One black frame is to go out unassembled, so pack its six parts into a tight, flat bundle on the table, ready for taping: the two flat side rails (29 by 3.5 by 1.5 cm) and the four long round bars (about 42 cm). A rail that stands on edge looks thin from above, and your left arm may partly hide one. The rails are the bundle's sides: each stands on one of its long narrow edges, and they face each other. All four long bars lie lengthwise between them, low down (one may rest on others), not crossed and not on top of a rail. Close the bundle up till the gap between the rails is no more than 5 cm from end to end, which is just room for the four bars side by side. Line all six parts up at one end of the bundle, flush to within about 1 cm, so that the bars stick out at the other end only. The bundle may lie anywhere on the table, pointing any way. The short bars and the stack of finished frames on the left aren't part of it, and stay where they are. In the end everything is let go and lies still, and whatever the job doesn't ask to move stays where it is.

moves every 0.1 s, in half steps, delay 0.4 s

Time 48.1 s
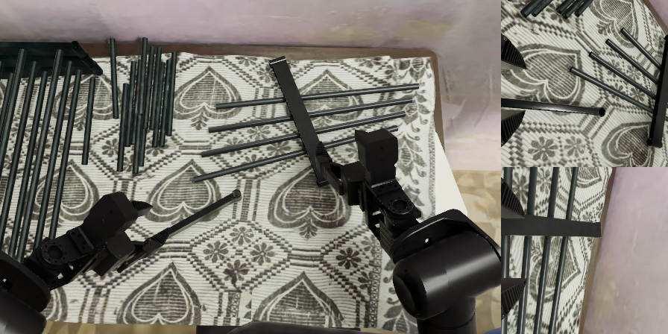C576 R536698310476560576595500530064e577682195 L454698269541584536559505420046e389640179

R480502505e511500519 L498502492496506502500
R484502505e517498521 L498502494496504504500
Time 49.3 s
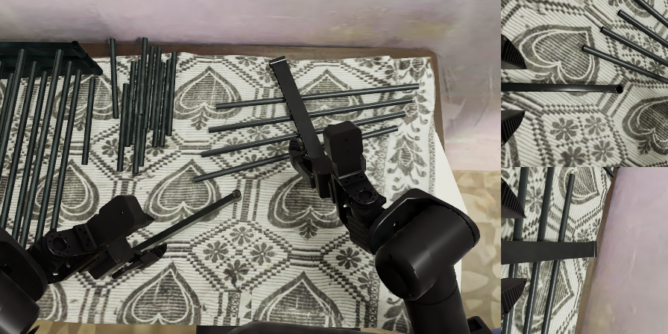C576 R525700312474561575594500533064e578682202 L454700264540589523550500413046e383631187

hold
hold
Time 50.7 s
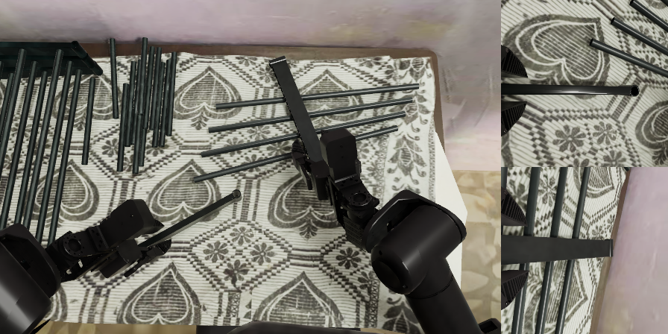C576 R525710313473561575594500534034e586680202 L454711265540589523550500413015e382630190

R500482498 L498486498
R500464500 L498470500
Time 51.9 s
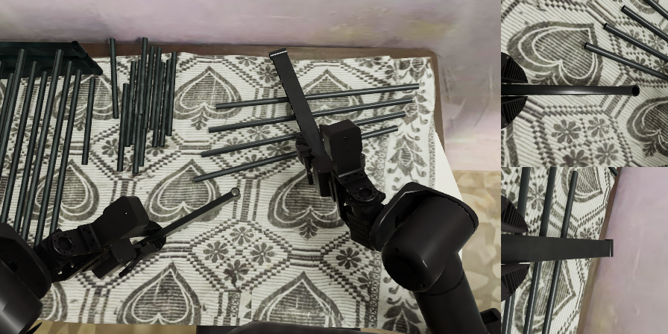C576 R525701313473561574594500534034e585680205 L454703264540589523549500413015e382630189

R568500500 L535498526500508500490
R574500502500506500490 L538496530502510502490
R574500504500506500490 L538496532502512502490
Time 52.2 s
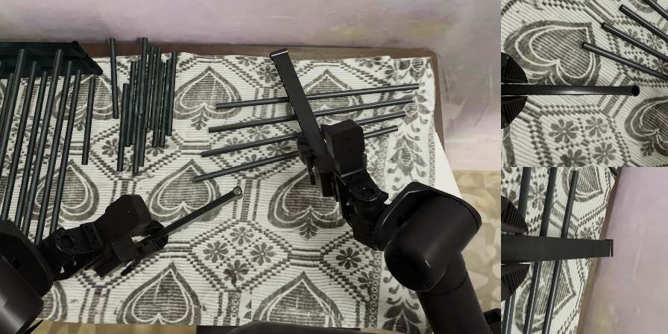C576 R528701314473561575594499534034e587680204 L456703265541589522548499412015e381629194

R572502502500506500490e541484482 L532496534502512502490e519552549
R574500502500506498490 L544496533502512500490e532590538
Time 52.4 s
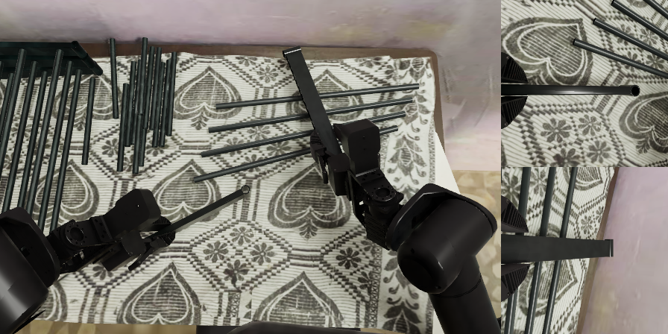C576 R535701314474561575594500533034e591679202 L460703268541589520546499411015e380627202

R572504502500506500490 L554492535504510496490
R572504502 L546496533502510498490
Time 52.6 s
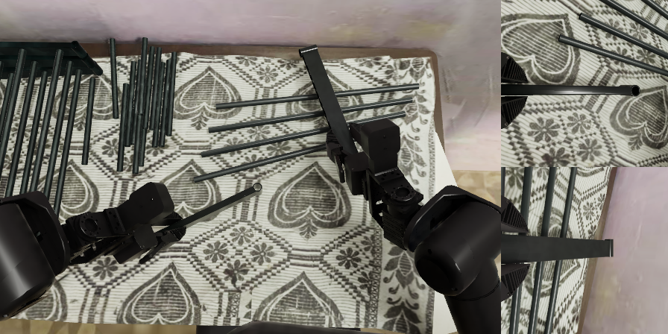C576 R542701314475561576595500531034e595677200 L464703270541589519542499409015e380627210

R574510500498506500490 L542500529500510500490
R576508503498508498490 L544500529502510500490
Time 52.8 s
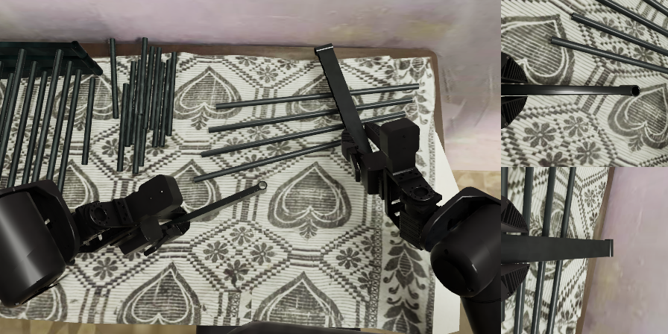C576 R549701314477561576596500529034e599676198 L468704273542589517539499408015e382633214

R572508502 L544500529502512500490
R572510500500504500490 L542500529500512500490
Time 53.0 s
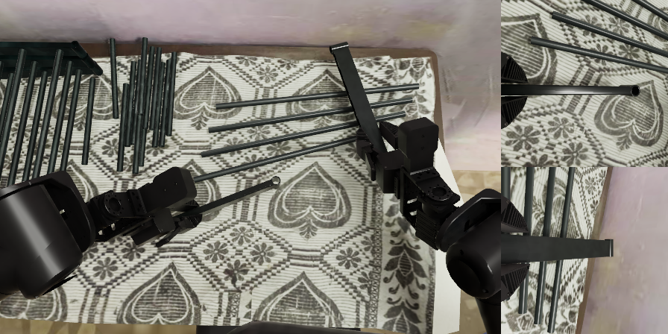C576 R556701315478560577596500528034e602674196 L472703276543589516535500406015e386639219

R574512500500506500490 L540502530500510500490
R574514500500506500490 L542504529500510500490
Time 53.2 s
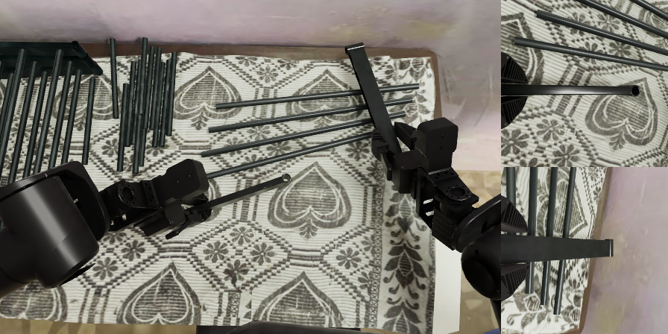C576 R564702315480561577597500525034e605672194 L477703279543589515532500405015e389643224

R574514502500506498490 L542504527500510500490e527498552
R574514500498506498490e509490485 L540506526500510500490e525494550
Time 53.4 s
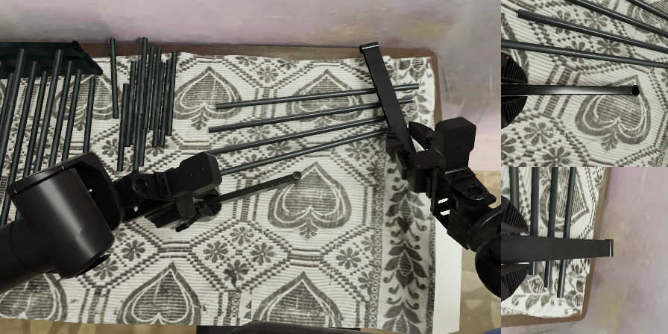C576 R571703316480560577597500524034e608670192 L481704282544589512528500404015e392645229

R570518500498506500490e505494486 L538510528502508500490
R568524500500506500490 L539514524
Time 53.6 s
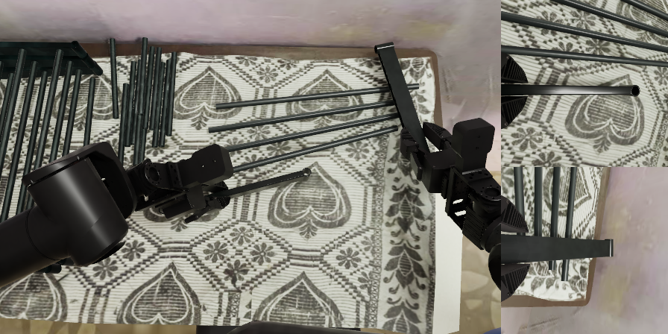C576 R578704316482560578597500523034e610668190 L485704284545589511524500403015e395646234

R534536498 L535518518
R504546494 L529522518
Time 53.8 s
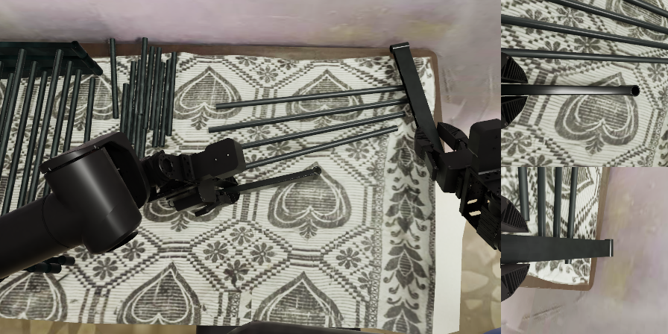C576 R585705316483561578598500521034e612667189 L489705287545589509521499402015e398646239

R475532490 L517524513
R467514490 L512522507e507496510
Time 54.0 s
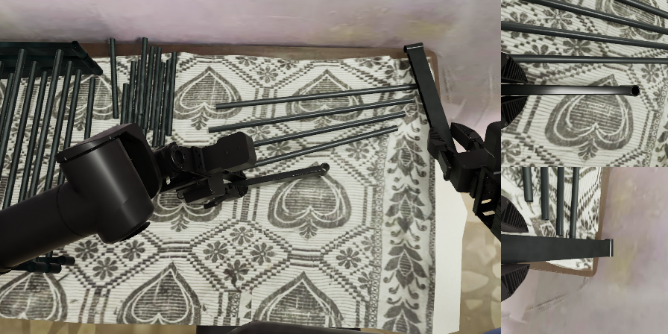C576 R591707317485560578598500519034e612666188 L493706290545589509519500402015e401647242

R464500494 L506512504500502500522e502492508
R462498494 L500504502500502500522
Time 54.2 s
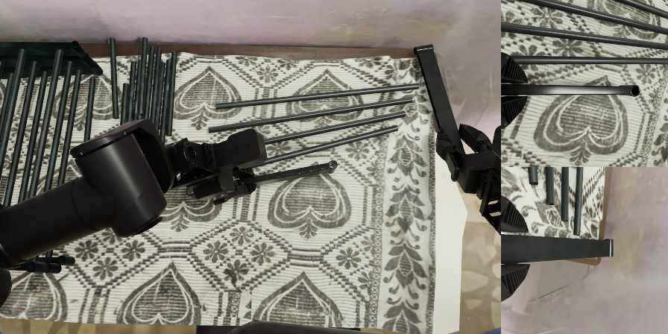C576 R593711317486560579598499518034e612666187 L496708291545589509519500402015e404648244

R462498494 L498500502500500500518
R464498494 L498500500500500500507
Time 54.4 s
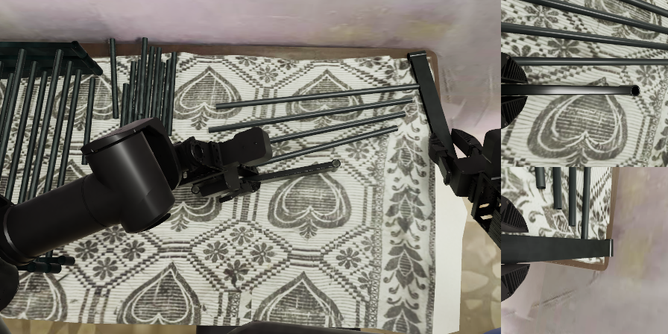C576 R590713315486561578598499518034e611667186 L498711292545589509519500402015e405649245

R464498494 L490484497
R462498494 L480468497
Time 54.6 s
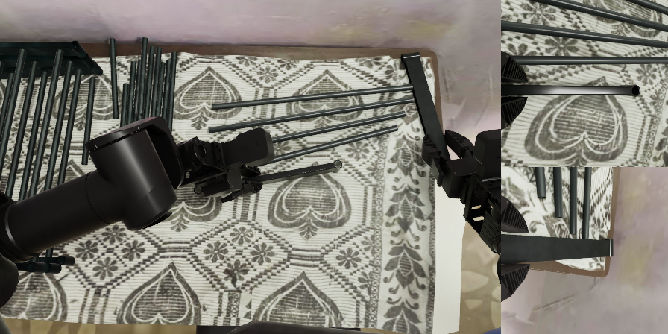C576 R586713315486561578598499518034e610668186 L498711292545589508518500402028e405648246

R462498494 L482448503510506499500
R462498494 L486440505518514497500
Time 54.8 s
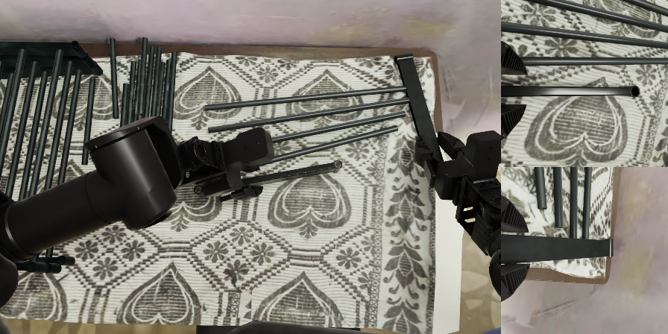C576 R583713314486561578598499518034e608669186 L498711292545589508518500402034e405648246

R464498496 L502450506524520493505e463456488
R464498496 L510468509527524492505
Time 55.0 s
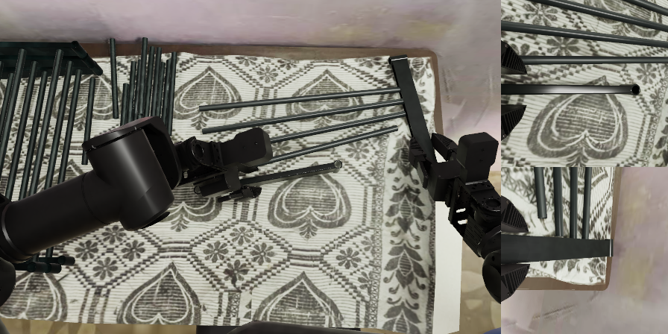C576 R580713313486561578598499518034e607670186 L496708291545589508518499402034e403646245

R490480499 L514478505524524493506
R514464503 L514482505524522493500
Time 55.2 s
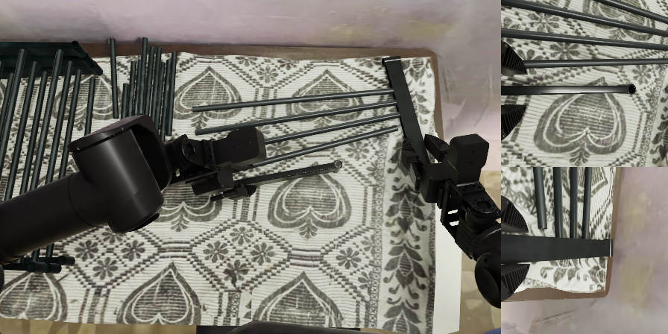C576 R576713313486561578598499518034e606670186 L495702292547588511514505401034e400643244

R516440499496490508490 L518482503526524494500
R501428488489478517490e527488524 L516484503526524494500
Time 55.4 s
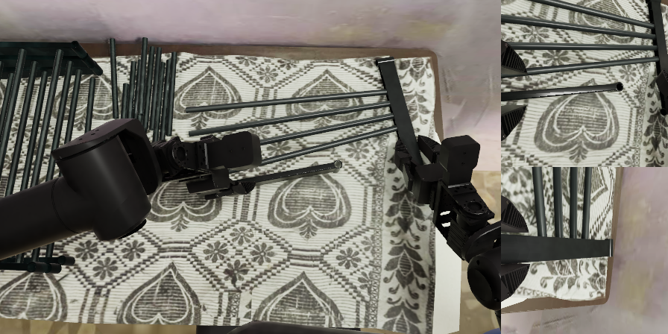C576 R573713312486561578598499518034e604671186 L496698293551584516505515401038e396639243

R483436491491476519490e522492533 L518482501524524493500
R462456492491476519490 L516484503524522493500
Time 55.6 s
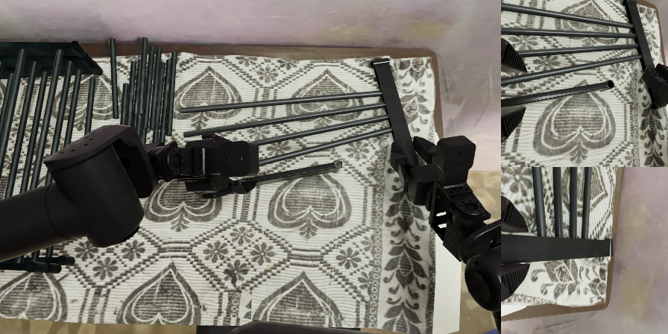C576 R574710312485561578598500519034e605671187 L498696294555581519498524403040e394637241

R443476487487472519490 L518484503526522494500
R440482490487472519490 L518486501526522494500
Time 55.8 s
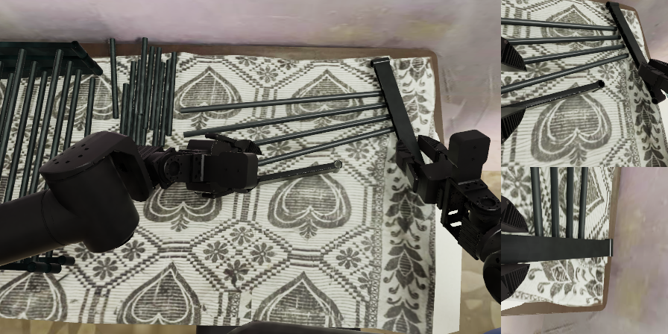C576 R572704310474564572596509527034e607670189 L500693295559578522490535407041e392635239

R434486490485472521490 L520486499524522493500
R435488488485472521490 L518486501524520493500
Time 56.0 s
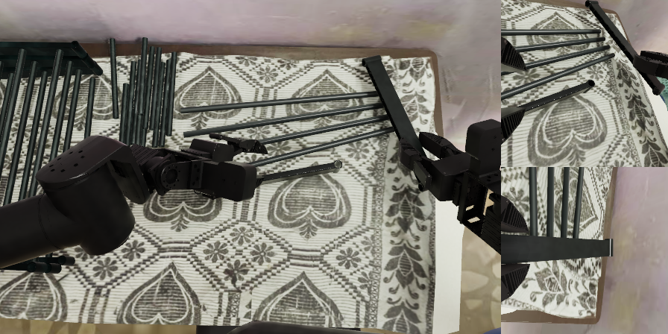C576 R568700308462564567592517536034e610669193 L502691295563574525483544412041e391635237

R434488490487472521490 L520486501526522494500
R433490488485472521490e521478551 L520486499526522496500
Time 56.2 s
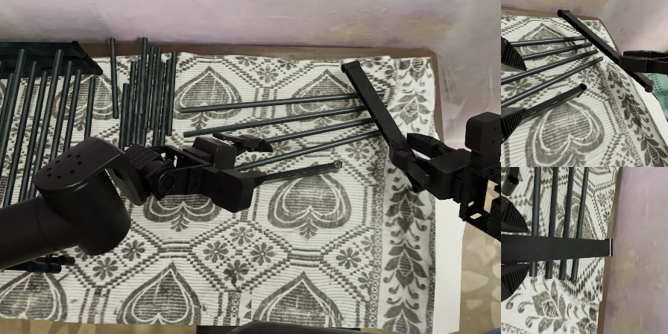C576 R561698307451564559586526544034e611668197 L504689296567570527477553418041e390634236

R433490486485472521490e519476555 L516488501522518495500
R439490488487474519490 L516488501518514495500
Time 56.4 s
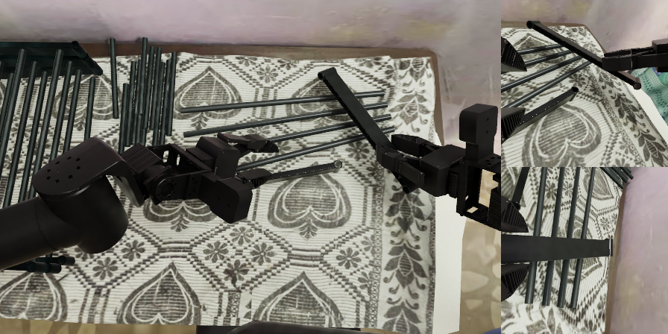C576 R554696305440563549579535551034e613667203 L507687296571565528473561426041e390634236

R460496492491484512490 L508494500510508497500
R466496494493486510490 L504498498
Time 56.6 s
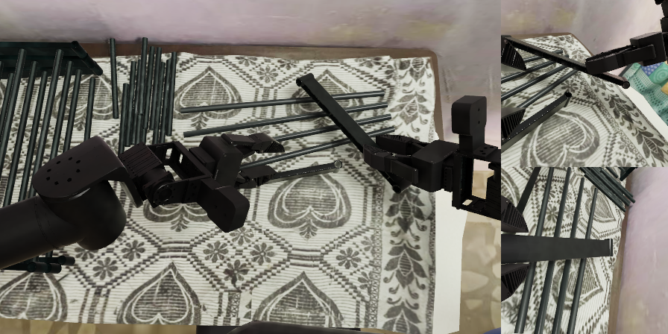C576 R547695304430560539570545556034e614665208 L509685296574561528468569435041e390634236

R462494492491484512490
R464494494491486510490e504486534
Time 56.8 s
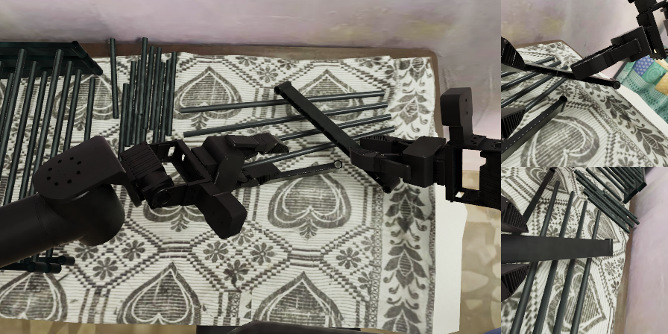C576 R540694302422556529560552560034e615664213 L510684296577558528466574442041e390634236

R470494496493488510490e506486528
R478496497496490506490
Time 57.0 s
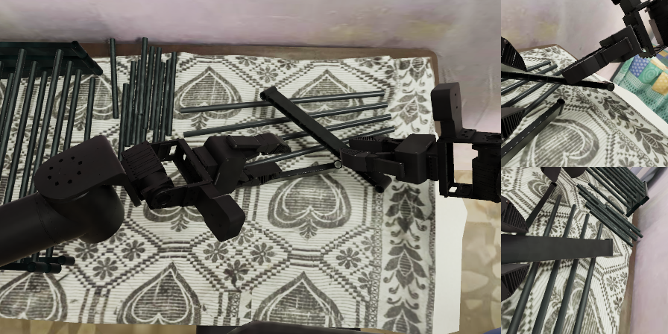C576 R537694301419554524556556562034e615663216 L511684296577557528466575443041e390634236

R482498497496492504490
R484496497498494506490
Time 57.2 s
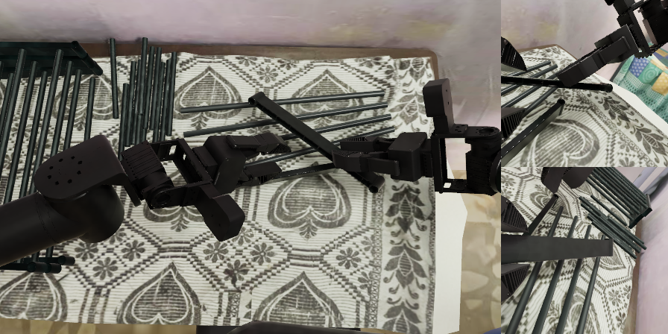C576 R533693301416551518550560563034e615662219 L511684296577557528466575443041e390634236

R486498497498496504490
R488498497498496504490
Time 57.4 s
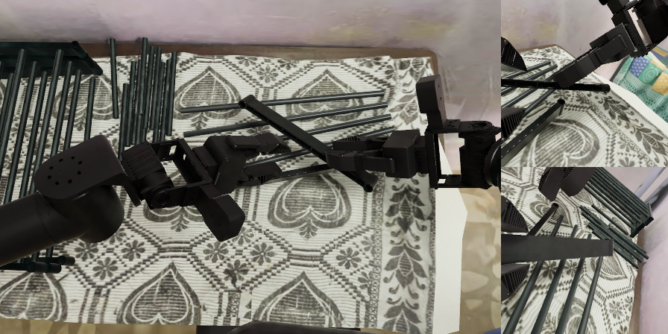C576 R531693300414550514546562563034e615661222 L511684296577557528466575443041e390634236

R488496497498494504490e503490512
R488498497498496504490e505490512
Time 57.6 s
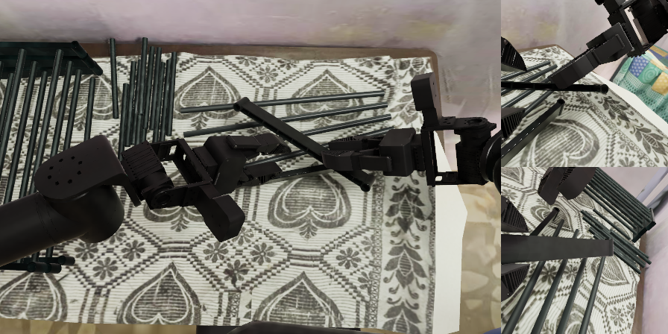C576 R529692300413548511544564564034e615661223 L511684296577557528466575443041e390634236

R492498498
R496500500
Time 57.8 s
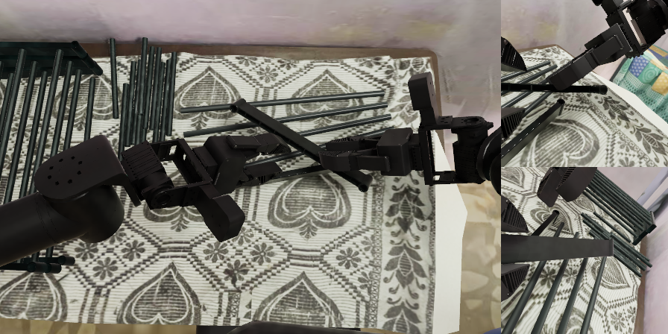C576 R528692300412547510542565564034e615661224 L511684296577557528466575443041e390634236

hold
hold
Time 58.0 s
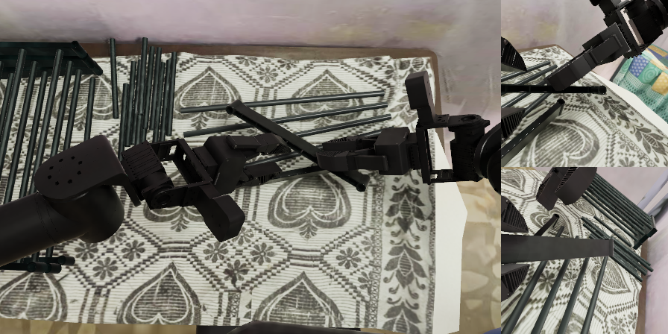C576 R527692299411546508540566564034e615660225 L511684296577557528466575443041e390634236

hold
hold
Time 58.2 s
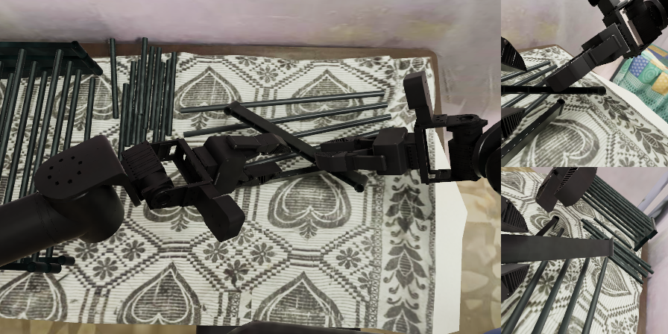C576 R527692299411546508540566564034e615660225 L511684296577557528466575443041e390634236

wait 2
L505510510
L511520519
L514528527
L516532531
L516530529500500500494
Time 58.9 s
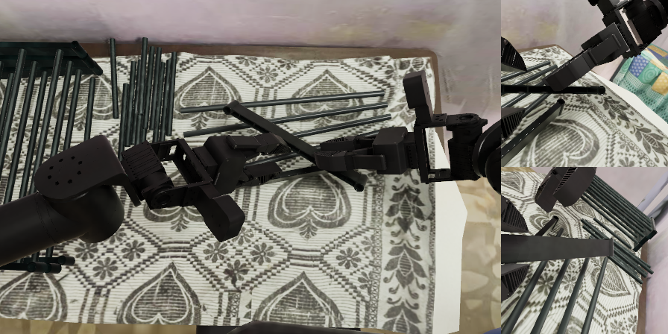C576 R527692299411546508540566564034e615660225 L511685297578557528466575443041e390635236

L513526525500500500494
L507514514500500500460
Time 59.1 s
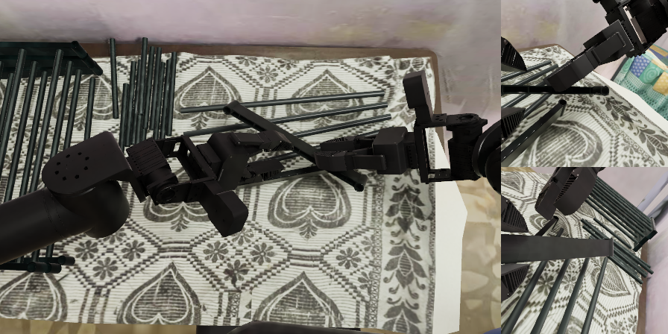C576 R527692299411546508540566564034e615660225 L513687299578557528466575443041e392637238

L502506506500500502462
L500500500500500500474
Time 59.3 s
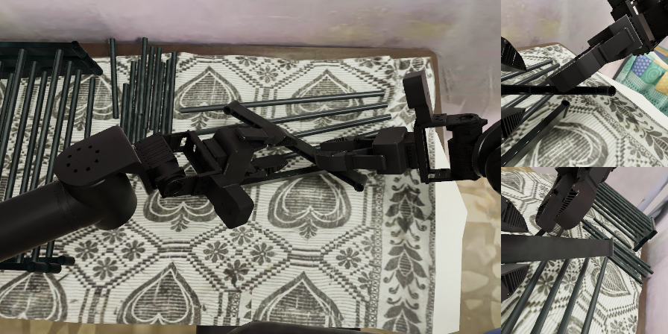C576 R527692299411546508540566564034e615660225 L514690302578557528466575443040e395639241

L500498500500500500486
L500500500500500500486
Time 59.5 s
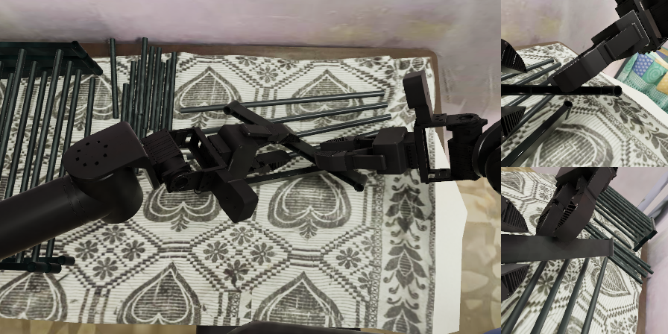C576 R527692299411546508540566564035e615660225 L515692304578557528466575443026e396640242

L500500500500500500486
R500500500500498500526
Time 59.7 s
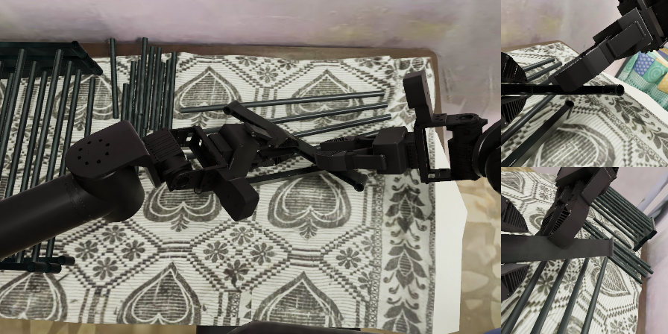C576 R527692299411546508540566564035e615660225 L515692304577557528465575443015e396640242

R500500500500498500526
R500500500500500500523
R502500500500500500510
Re508490502
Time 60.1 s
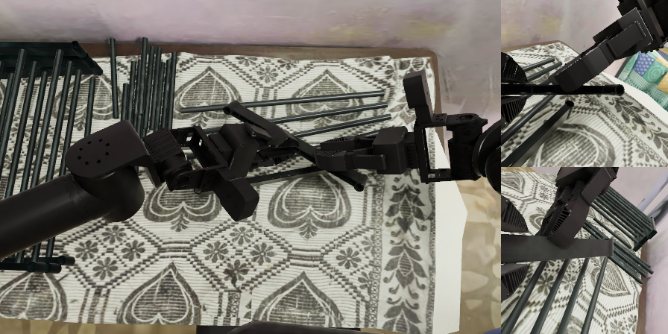C576 R526692299411546507539566564036e615660225 L515692304577557528465575443015e396640242

Re510490503
R518490505
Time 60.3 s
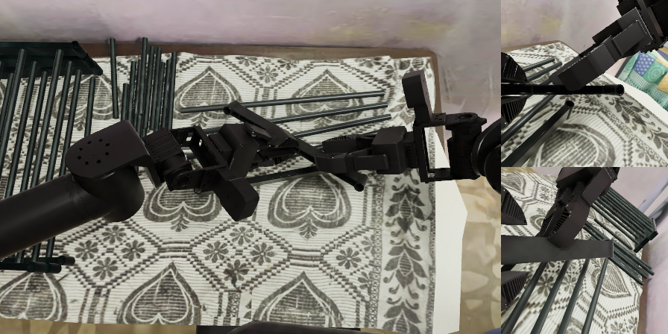C576 R526692299411546507539566564057e615660226 L515692304577557528465575443015e396640242

R530476508
R548464509504498500500
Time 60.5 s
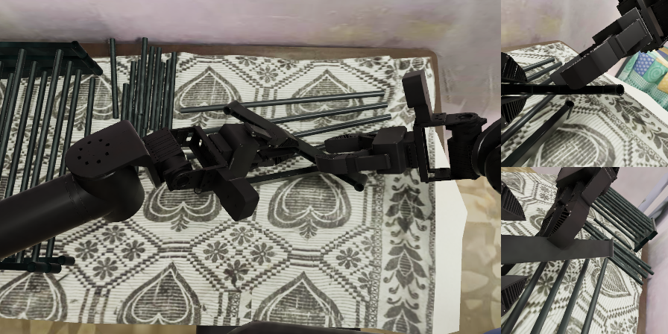C576 R526691299411545507539566564059e615659226 L515692304577557528465575443015e396640242

R554458505506496498500
R558460499516490495500 L495510514494492504490
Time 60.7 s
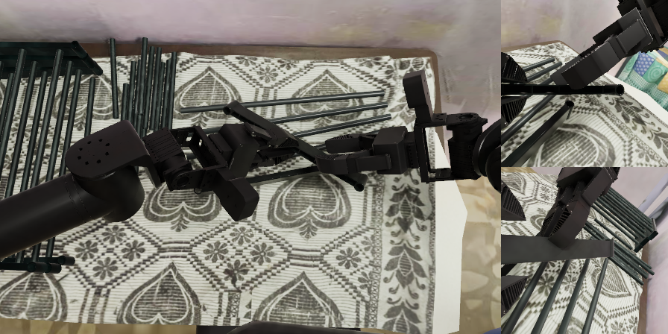C576 R527691299411546506539566564059e617658226 L515692304577557528465575443015e396640242

R557460491524482493500 L490520529488484505490
R557466483527480492500 L485524543484476507490
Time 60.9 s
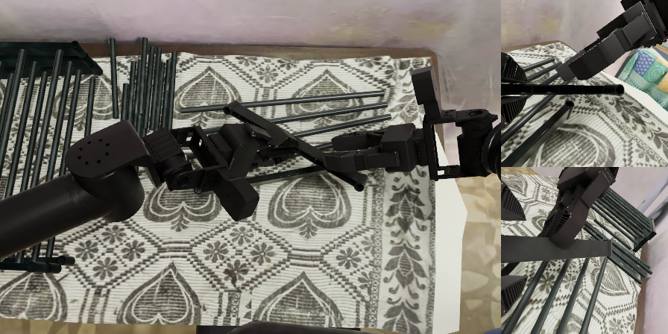C576 R532688300411545506538566565059e619655226 L515692304577557528465575443015e396640242

R555468481527480492500 L479528553481472509490
R555472479527480490500 L477516555480472507490
